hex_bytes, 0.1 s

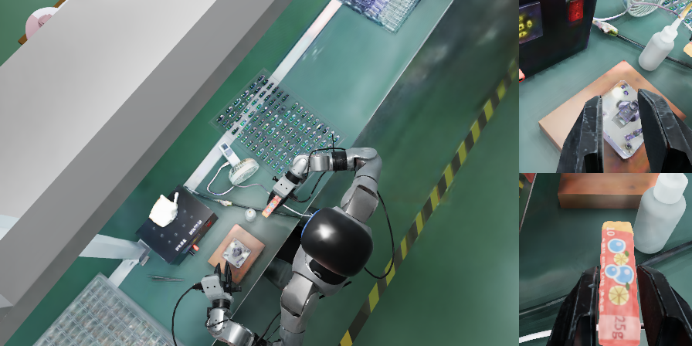R 42 1157 198, -54 50 -67, -78 -1 62, 23. L -107 1089 8, -2 44 90, 95 -26 15, 19. Camera 1213, 0 97 26, 100 0 0

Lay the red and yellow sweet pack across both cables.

7A17FD836800800800E09800800800800800800C11
